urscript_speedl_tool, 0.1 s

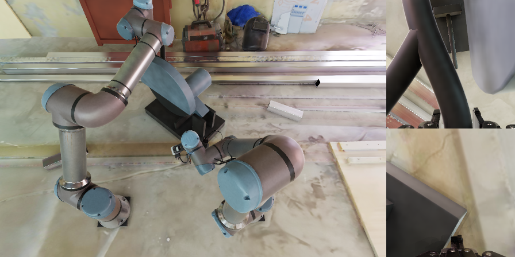R -5 1046 506, 0 95 32, -21 31 -93, 0. L -242 741 920, -14 98 15, -76 -1 -65, 40. Camera 1084, 1 85 52, 100 -1 0

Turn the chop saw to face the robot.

speedl(in_tool([0.019, -0.015, 0.003, -0.02, -0.01, 0.02]), a=5) # right
rq_move(255) # right
speedl(in_tool([0.001, 0.025, -0.001, -0.03, 0.01, -0.09]), a=5) # left
rq_move(139) # left
